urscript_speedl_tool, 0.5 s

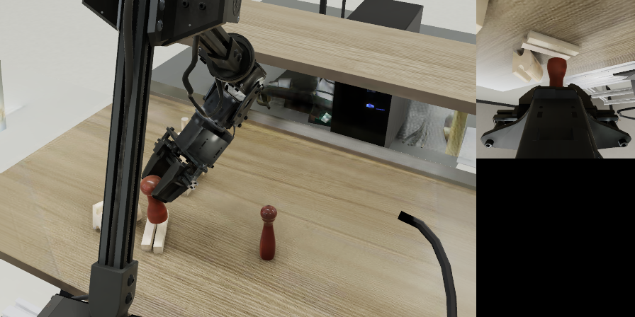R -92 427 588, -62 71 -33, 46 -2 -89, 27. Camera 502, 0 56 83, 100 0 0

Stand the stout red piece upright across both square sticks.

speedl(in_tool([0.007, -0.003, 0.007, -0.01, -0.06, -0.05]), a=5)
rq_move(255)
